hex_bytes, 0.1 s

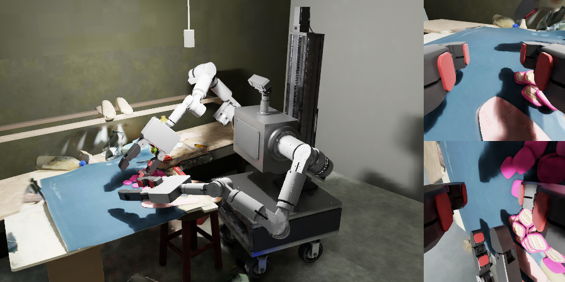R -389 772 1662, -60 73 -33, 64 68 35, 106. L -369 788 1528, -85 23 48, 49 0 87, 106. Base. Camera 855, 0 34 94, 100 0 0

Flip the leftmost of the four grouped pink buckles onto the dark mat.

7FF80B80A800800800000800800800800800800000800800800
